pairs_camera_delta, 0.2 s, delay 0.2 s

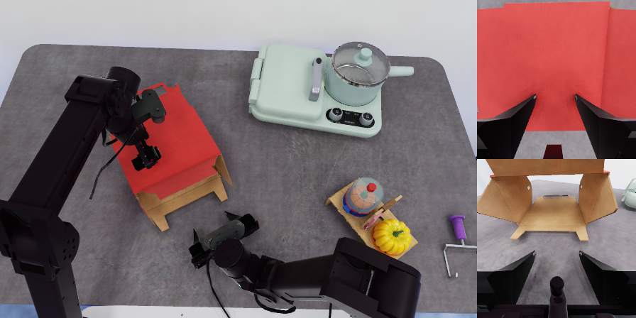R -64 159 847, -48 -43 76, 85 -44 29, 86. L -212 -21 817, 17 37 91, 48 78 -40, 70. Camera 850, 3 -48 -88

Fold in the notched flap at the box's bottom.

R: position x=+8 y=-7 z=+3 rotation rx=+1.2 ry=+1.4 rz=+1.5 grip=+1 | L: position x=-12 y=+8 z=+9 rotation rx=-1.9 ry=-3.4 rz=+0.7 grip=+1
